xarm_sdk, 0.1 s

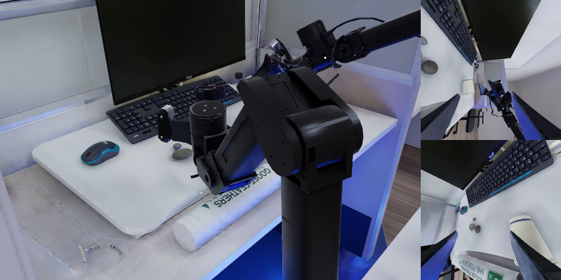R 470 -166 131, 73 46 -52, -5 -71 -70, 87. L 419 70 161, 69 -72 2, -1 1 100, 86. Camera -117 614 516, 62 -62 -49, -71 -70 0
right.set_servo_cartesian([469.7, -165.7, 131.0, -126.3, -29.6, -37.9])
right.set_gripper_position(842)
left.set_servo_cartesian([418.6, 69.9, 161.1, 89.0, 0.0, 43.7])
left.set_gripper_position(837)

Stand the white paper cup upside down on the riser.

right.set_servo_cartesian([442.0, -176.5, 113.2, -145.1, -36.5, -27.1])
right.set_gripper_position(848)
left.set_servo_cartesian([418.4, 69.9, 161.0, 89.0, 0.0, 43.7])
left.set_gripper_position(846)
